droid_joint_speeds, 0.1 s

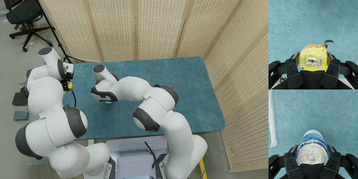R joints 43 30 0 -103 -1 133 83, 479 196 112, 0 -1 -100, -100 -9 0, 62. L joints 19 -5 2 -128 0 123 63, 475 437 268, 0 0 -100, -100 -6 0, 57. Camera -110 2 1204, 50 -1 -87, -2 -100 -1

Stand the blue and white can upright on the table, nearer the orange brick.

[-0.14, -0.25, -0.02, -0.42, 0.01, 0.18, -0.17, 0.74, 0.00, 0.00, 0.00, 0.00, 0.00, 0.00, 0.00, 0.80]
